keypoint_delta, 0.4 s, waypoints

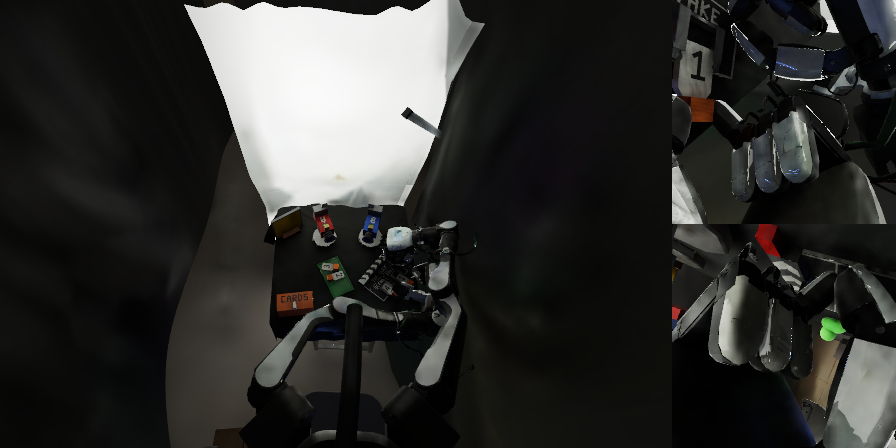R 202 1167 582, -23 76 -60, 95 4 -31, 0, tips 35 81 60, 34 57 66, 21 72 4, 37 72 -9, 51 70 -22. L 251 1161 501, -25 95 16, 54 0 84, 19, tips 28 -94 80, 26 -49 82, 14 -73 20, 29 -74 7, 44 -78 -6. Camera 1182, -1 84 54, 100 1 0

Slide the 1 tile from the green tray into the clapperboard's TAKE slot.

R496511499506500498506499498t500501500i500500500m500500500 L487501510489500483510500515t500500500
